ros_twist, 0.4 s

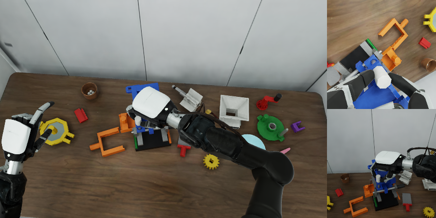R 428 52 237, 8 27 -96, 36 89 28, 19, tips -2 136 179, -6 172 175, -16 123 108, -30 128 112, -51 130 118. L 405 319 247, 66 -47 -59, 54 -26 80, 93, tips 55 103 169, 52 219 159, 39 129 100, 54 131 101, 76 130 103. Camera 102 -56 1005, 44 4 -90, 8 -100 0

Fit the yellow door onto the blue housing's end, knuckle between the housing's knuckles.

right_twist: {linear: {x: 0.002, y: 0.001, z: 0.066}, angular: {x: -0.01, y: 0.00, z: 0.00}}
right_gripper: {position: 0.000}
right_thumb: {thumb_x: 0.000, thumb_y: 0.000, thumb_z: 0.000}
right_index: {index_x: 0.000, index_y: 0.000, index_z: 0.000}
right_middle: {middle_x: 0.000, middle_y: 0.000, middle_z: 0.000}
right_ring: {ring_x: 0.000, ring_y: 0.000, ring_z: 0.000}
right_little: {little_x: 0.000, little_y: 0.000, little_z: 0.000}
left_twist: {linear: {x: 0.000, y: 0.000, z: 0.000}, angular: {x: 0.00, y: 0.00, z: 0.00}}
left_gripper: {position: 0.096}
left_thumb: {thumb_x: 0.000, thumb_y: 0.000, thumb_z: 0.000}
left_index: {index_x: 0.000, index_y: 0.000, index_z: 0.000}
left_middle: {middle_x: 0.000, middle_y: 0.000, middle_z: 0.000}
left_ring: {ring_x: 0.000, ring_y: 0.000, ring_z: 0.000}
left_little: {little_x: 0.000, little_y: 0.000, little_z: 0.000}
